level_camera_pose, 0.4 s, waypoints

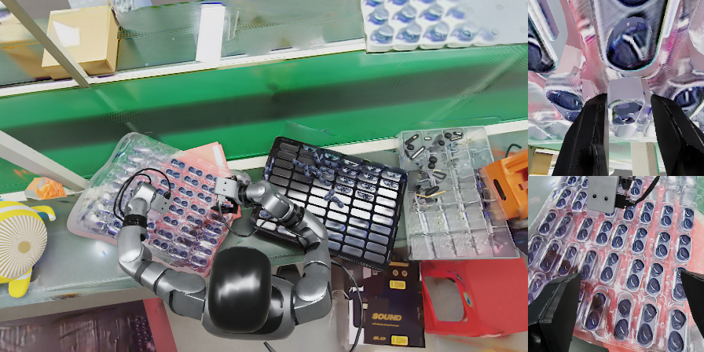R -140 954 241, -82 56 9, 12 1 99, 69. L -410 1082 269, -41 90 17, -41 -2 -91, 30. Camera 1139, 0 95 30, 100 0 0
R465738310418556509512501599069 L397770317459590517459498409030

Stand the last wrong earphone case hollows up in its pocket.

R465738310418556509512501599070 L399764315460590517459499409024
